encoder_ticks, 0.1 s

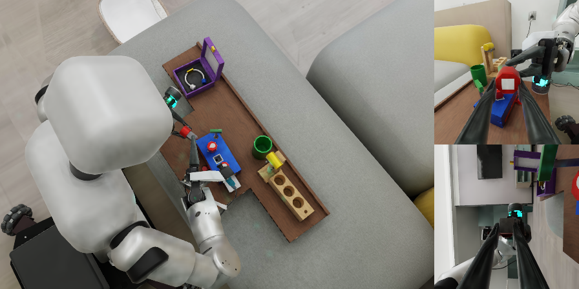R joints -46 -39 88 -16 130 23 -17, 220 18 172, 48 88 6, -1 8 -100, 17. L joints -16 48 -47 -12 -27 -21 -28, 211 60 173, 37 -92 11, -93 -38 -3, 26. Camera 101 -280 1145, 16 26 -95, 85 -53 0
1526,1604,3050,1869,3526,2304,1856,17,1869,2598,1517,1913,1741,1808,1724,26

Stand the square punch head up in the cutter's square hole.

1526,1604,3050,1869,3525,2304,1857,29,1869,2598,1517,1913,1741,1809,1725,0
